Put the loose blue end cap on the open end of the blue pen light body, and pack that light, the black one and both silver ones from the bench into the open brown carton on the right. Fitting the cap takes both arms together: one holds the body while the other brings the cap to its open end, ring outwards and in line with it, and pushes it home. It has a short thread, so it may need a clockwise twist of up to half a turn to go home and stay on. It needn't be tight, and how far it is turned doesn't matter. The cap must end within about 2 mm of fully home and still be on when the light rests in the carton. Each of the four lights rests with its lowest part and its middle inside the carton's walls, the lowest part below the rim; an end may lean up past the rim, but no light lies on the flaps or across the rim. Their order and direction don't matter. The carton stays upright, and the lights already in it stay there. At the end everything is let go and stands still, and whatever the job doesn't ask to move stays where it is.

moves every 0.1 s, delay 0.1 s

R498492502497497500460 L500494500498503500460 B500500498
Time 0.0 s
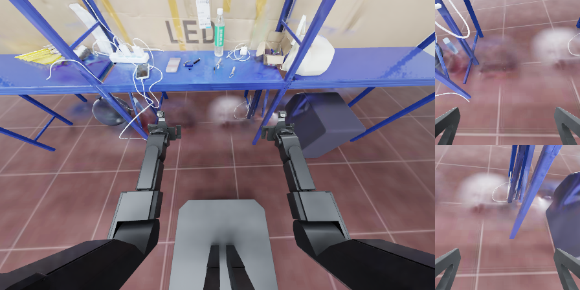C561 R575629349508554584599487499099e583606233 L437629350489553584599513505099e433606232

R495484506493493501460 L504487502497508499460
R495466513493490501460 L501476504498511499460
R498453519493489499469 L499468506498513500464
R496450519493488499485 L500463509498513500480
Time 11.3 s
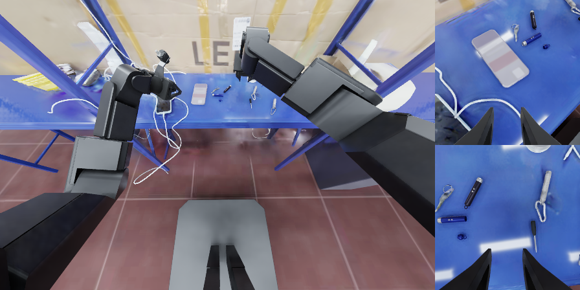C560 R526583379505592540599501487032e577550310 L456586364546567559579500439028e409586269

B518511501
B518511501
B518511501
B518512501
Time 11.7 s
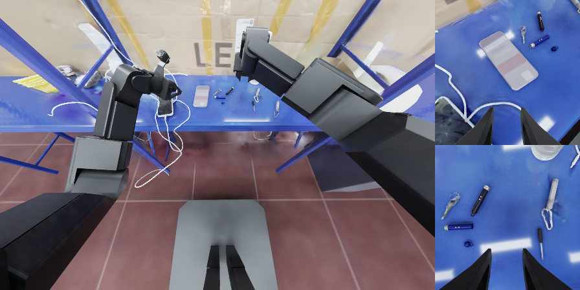C561 R528582378505592540599501487032e578549310 L458585363546567559579500439028e410585269

B518511501
B518511501
B518511501
B518511501
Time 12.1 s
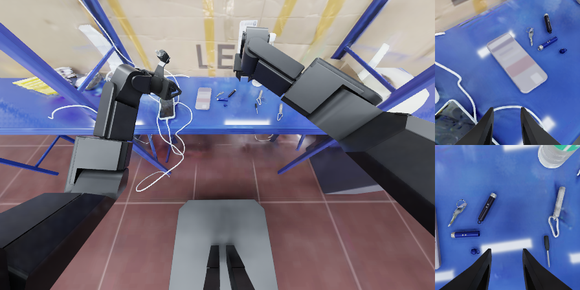C561 R524580377504592540599501489032e576546310 L455582361545567559580500440028e408582266

B518511501
B518511501
B518511501
B518511501
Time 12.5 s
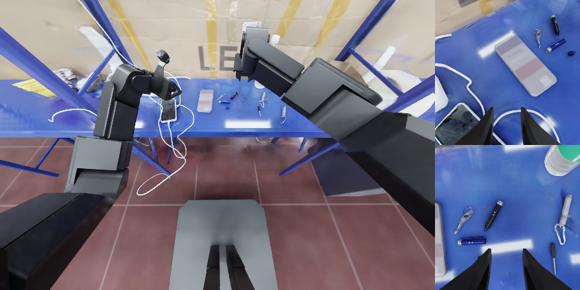C561 R529582377505592540599501486032e579548308 L459584363546567558579500438028e411584268

B518511501
B518511501
B518511501
B518511501
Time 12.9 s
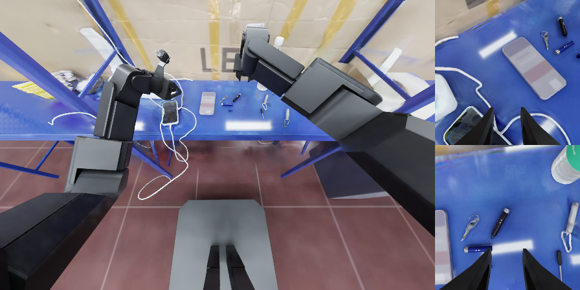C561 R529582375505592540599501486032e579549307 L459584361546567558579500438028e411585266

B517511502
B513509501
B509506501
B505504500
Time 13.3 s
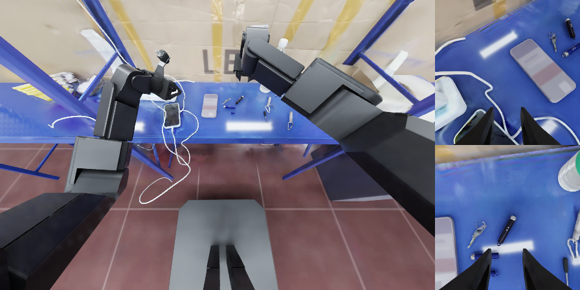C560 R527581377504592540599501487032e578548309 L458583362545567559579500439028e411583267

hold
hold
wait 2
R500505500502504499500
R500510500504509498500
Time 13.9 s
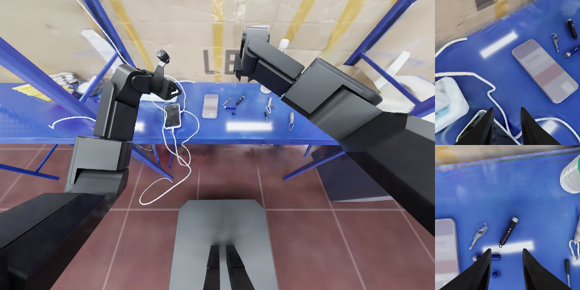C560 R530582380506591541599501483032e579549311 L459584365546567558579500438028e411585270

R496518498506512497500
R492526496506514497500e479506503
R485532493504514498500e472508503
R488525496505514496500
